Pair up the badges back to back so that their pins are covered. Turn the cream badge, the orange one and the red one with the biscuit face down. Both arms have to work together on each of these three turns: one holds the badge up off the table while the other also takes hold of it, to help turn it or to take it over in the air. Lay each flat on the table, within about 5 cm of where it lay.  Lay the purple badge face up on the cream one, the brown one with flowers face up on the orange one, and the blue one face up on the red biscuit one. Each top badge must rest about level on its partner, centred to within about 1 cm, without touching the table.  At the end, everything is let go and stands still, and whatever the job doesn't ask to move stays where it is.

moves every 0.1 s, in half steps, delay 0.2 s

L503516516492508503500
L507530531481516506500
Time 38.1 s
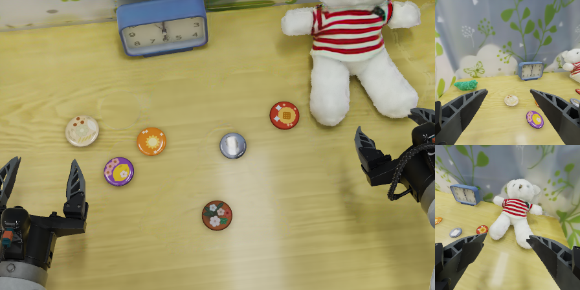C573 R560726329472556578593495537079e564716207 L434728313506526596600499495079e431705172

L507542555473526510500
L512550571467534513500
L509554579467536515494
L511554577467536513494
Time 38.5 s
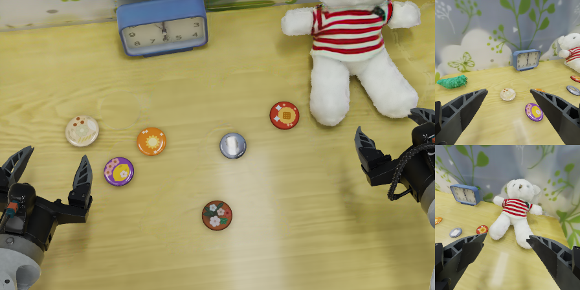C573 R560726329472556578593495537079e564716207 L437737319518543589598501480079e423710182

L506552563469532511500
L503546551473528512500
L501538532479520508500
L500528520487514507500
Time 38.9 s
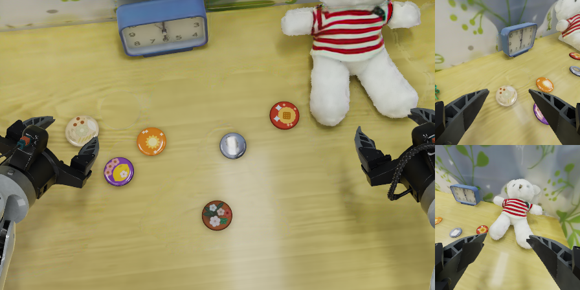C573 R560726329472556578593495537079e564716207 L439750333534566567589500454074e406714209

L499516508494506503500
L498506502
Le492494503
hold
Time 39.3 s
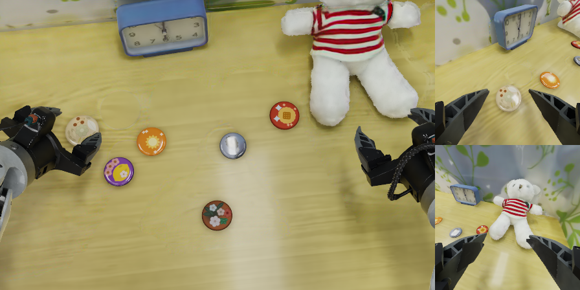C573 R560726329472556578593495537079e564716207 L439753336536570561586500449074e402712218

hold
hold
hold
hold
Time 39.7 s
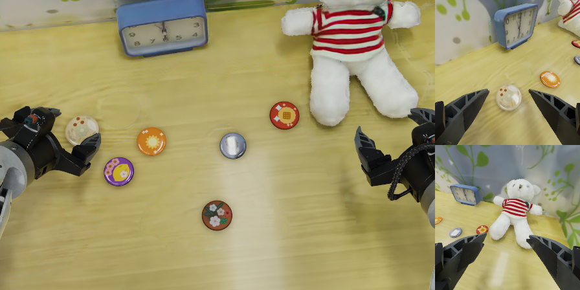C573 R560726329472556578593495537079e564716207 L439753335536571561586500449074e401711218

L502520500
L502542498
L502546496
L500536496
L500524498
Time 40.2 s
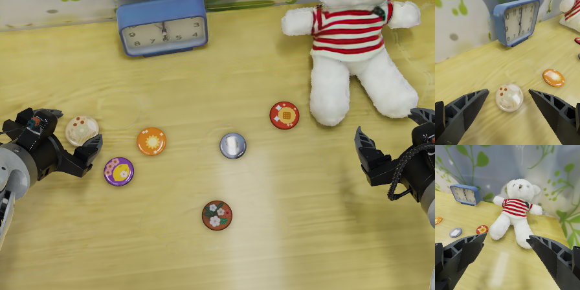C573 R560726329472556578593495537079e564716207 L439759336536570561586500449074e401712218

L500518498
L502512498
L502506498
L502504498500500500475
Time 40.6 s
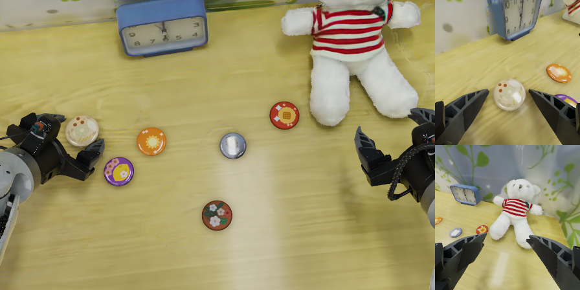C573 R560726329472556578593495537079e564716207 L439762336536571561586500449074e402712218

L500504498500500500475e492494501
L500504498498500500486e492494501
L498504496498502502491
L498504498500500500491
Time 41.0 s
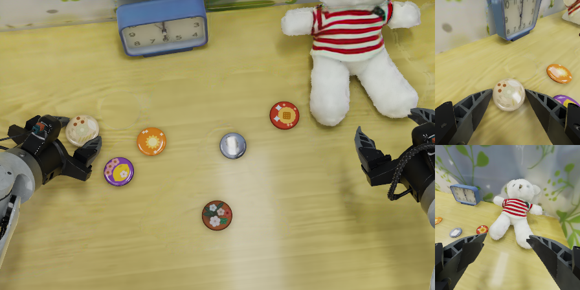C573 R560726329472556578593495537079e564716207 L440762336536570561586500449058e402712218

L500502498500500500491
L500480498
L500458498
L502452502499490486490
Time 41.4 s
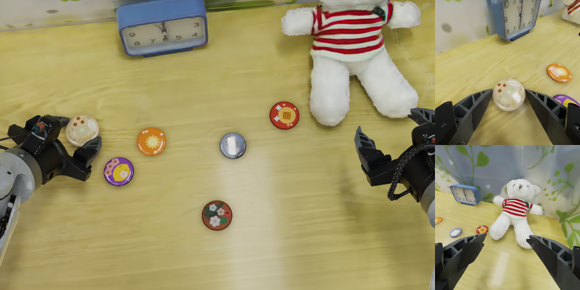C573 R560726329472556578593495537079e564716207 L439762335536571561586500449058e402712218

L504458504499482472490
L506462497497476462490
L509454495496472453490
L513450487497472449490
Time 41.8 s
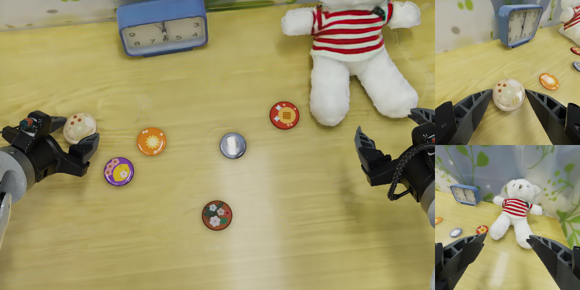C573 R560726329472556578593495537079e564716207 L440755334540568562589486457058e404713215

L513448485499472450490e548518458
R478492494501492506500 L518448478499476448490e546512454
R455486488503484510500 L520450474501480450490
R430476480505478514500 L525448470501480448490
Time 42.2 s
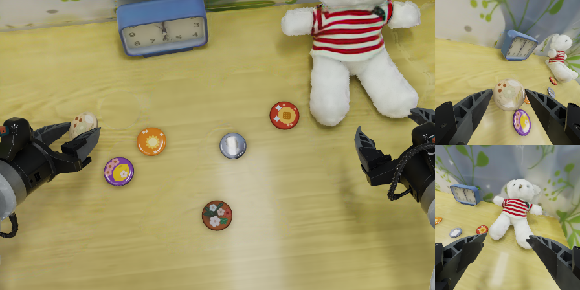C573 R558725328469555577592497539079e564716206 L445745331552551569582449476058e417719207

R410470472506472521500 L527446466501482446490
R402466469506470521500 L529446465501486446490e543494450
R406466469506472521500 L531446463499488446490e531488449
R402462469506472521500 L534450461497492447490
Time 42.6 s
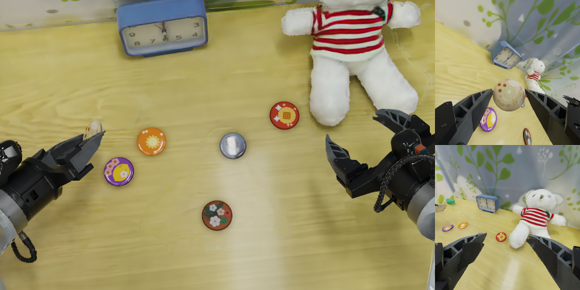C573 R544720324452548573585505553079e563716205 L450735325559532574562423484058e429720199

R404464469506472521500 L536446461499492444490
R402462469506470521500 L533446463499494444490e534484457
R402462471506472521500 L533448463497498444490e514480457
R402462471508470521500 L537454465493502447490
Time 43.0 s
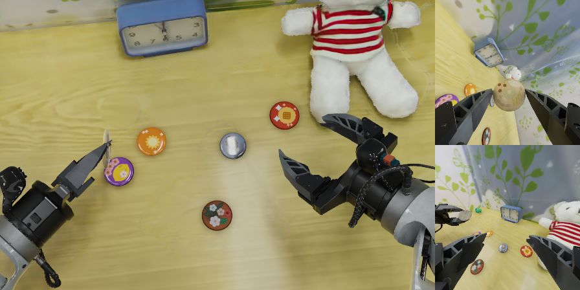C573 R524713318431537563571514569079e561716205 L458724317563507577526404488058e439718191

R400462469508468523500 L537452469493504445490
R402466471506468523500 L534452475493506445490e502484474
R400468473506466525500 L530456477491506447490e476484472
R404476477508464527500 L532466479485512448490
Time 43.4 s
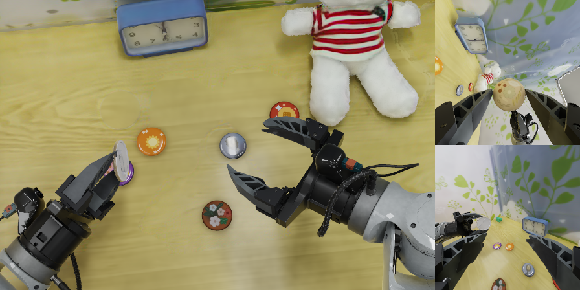C573 R504706312415522547551519584079e559718208 L465714310562484577485401492058e444715184

R407482480508464527500 L530464485485512448490
R425490487506468523500 L523466494486512457490e450492493
R439496490504472520500 L518474498485512463490e434492498
R460502496503480514500 L516482497488510475490
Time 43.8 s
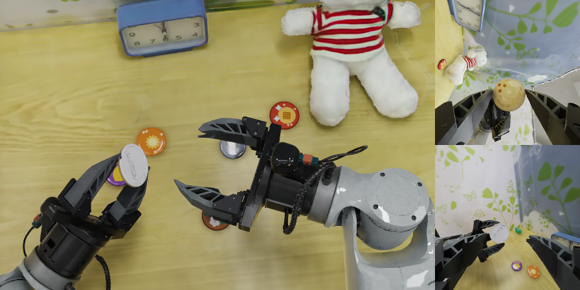C573 R484701306403502522522521595079e556722217 L470705307558467575446416505058e440713180

R474504500503486510500 L510486501493506483490
R488500501502494504500 L504490502497504492490
R496500502e511498507 L502496502e480500504
Re512498503 Le484498503
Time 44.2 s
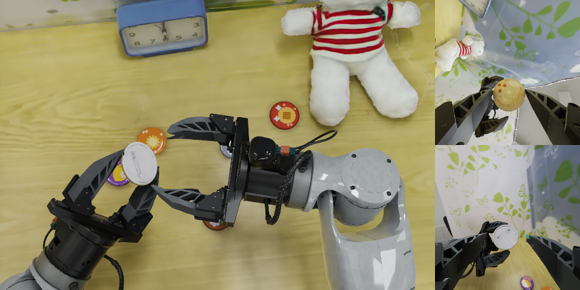C573 R478702306401494512511521597079e554723223 L473702306557464574435425513058e433712180

hold
L500496502
L498496502
L498496502
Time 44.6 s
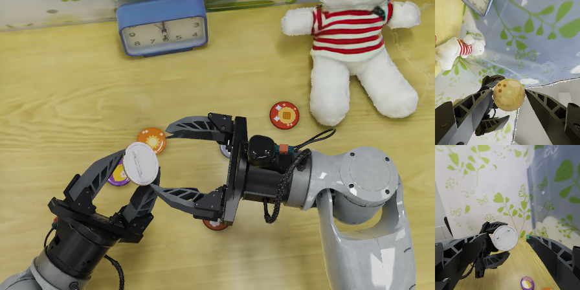C573 R478701306401494512511521597079e555723223 L473703306557464574435425514058e431712180

hold
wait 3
R482504498500500500493
R466510497500500500493
R462510497
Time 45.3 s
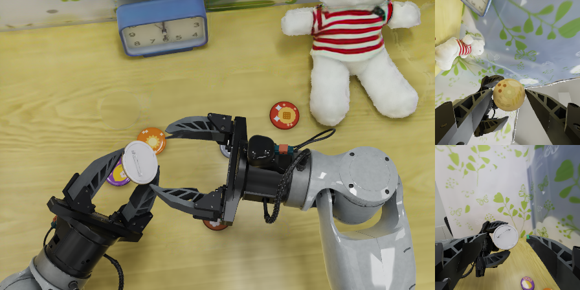C573 R477702306401495512511520597077e555723223 L472702306557464574435425514058e431712180

R466510499
R476506500
R486504501
R494502501500500500476
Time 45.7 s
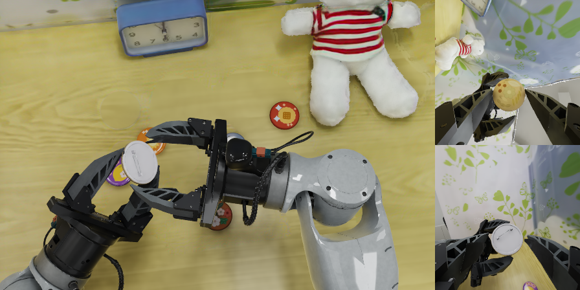C573 R471703305401494512511520597073e552723223 L472702306557464574435425514058e431712180

R498502502500500500476
R500500500500500500487
R500500500500500502492
R500500500500500502492
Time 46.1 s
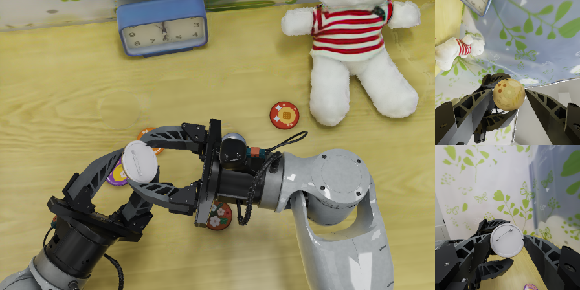C573 R470704306401495512511520597057e552723223 L472702306557464574435425514058e431712180

R500502500500500500492
hold
hold
hold
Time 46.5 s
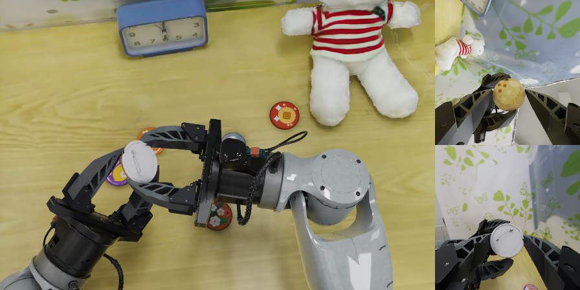C573 R470704306401494512511520597057e552723223 L472702306557464574435425513058e431712180

hold
L500500500500500500516
L500500500500500500516
L500500500500500500512
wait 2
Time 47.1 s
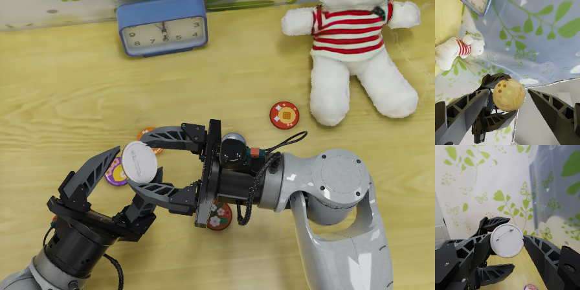C573 R470704305401494512510520597057e552723224 L472702306557464574435425513072e431712180

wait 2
R503512516500500496490 L481516488
R505524531501500492490 L460532476
R473552552503498472490 L445546461
R442576565504496454490 L444544451e450462471
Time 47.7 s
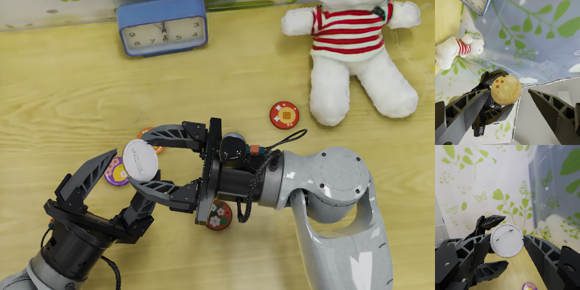C573 R470706308401497512511520597057e552723228 L469704304557463573435425513072e428710179

R422580565506494452490 L449540441498498500496e445454467
R418582563508494457490 L460538436
R416588559506494458490 L470528451
R417590557506494458490 L475520470e469472485
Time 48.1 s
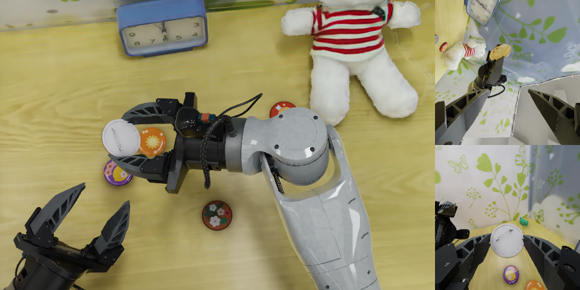C573 R459723320404526511515514598057e551723243 L460710294557462573435425512070e422704174

R423596551506494456490 L487510485e456476498
R427600548506494454490 L499510494
R449588534504496456490 L502504498
R466572519504496460490 Le465486509
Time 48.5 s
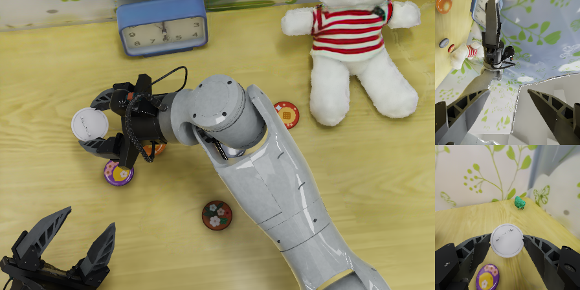C573 R443747333419558510515504599057e541718262 L456713289557463573435425513069e416699172

R483552509504496478490 Le455482512
R492540501 L504506496
R500530500
R498520498 Le457482514
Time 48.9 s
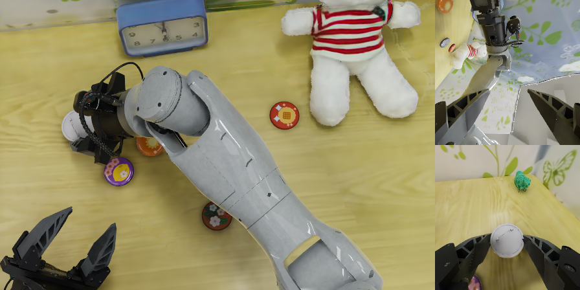C573 R439758335430571510514499599057e535714269 L456713289557463573435425513069e411697173

R498508500 Le444478521
R498504500 L504502496
R498500500500500502514
R498498500500500502513
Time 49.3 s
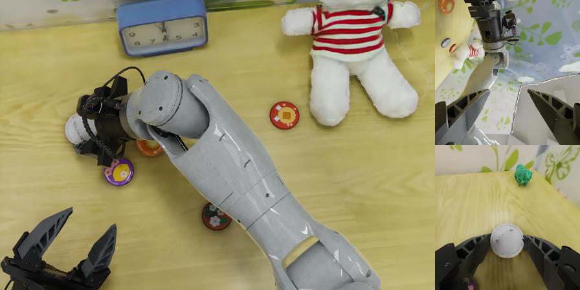C573 R439762335430571510514500599057e534714269 L456713289557463574435425513069e407695175

R498498500500502500510
hold
hold
hold
